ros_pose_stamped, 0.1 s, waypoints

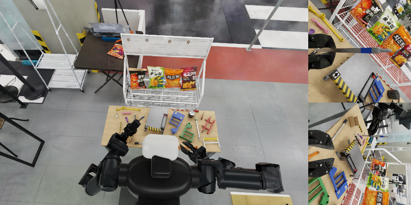R 266 -186 190, 69 59 -42, 65 -76 -1, 23. L 453 149 155, 75 -30 -59, -59 -71 -39, 10. Camera -125 42 1408, 52 -1 -85, 2 -100 3
right_pose: {position: {x: 0.2662, y: -0.1860, z: 0.1904}, orientation: {x: -0.791, y: -0.288, z: -0.505, w: 0.188}}
right_gripper: {position: 0.0225}
left_pose: {position: {x: 0.4535, y: 0.1494, z: 0.1553}, orientation: {x: -0.807, y: 0.380, z: -0.451, w: 0.028}}
left_gripper: {position: 0.0100}

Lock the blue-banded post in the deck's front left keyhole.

right_pose: {position: {x: 0.2658, y: -0.1864, z: 0.1905}, orientation: {x: -0.791, y: -0.290, z: -0.505, w: 0.185}}
right_gripper: {position: 0.0233}
left_pose: {position: {x: 0.4455, y: 0.1293, z: 0.1669}, orientation: {x: -0.838, y: 0.271, z: -0.474, w: -0.006}}
left_gripper: {position: 0.0000}
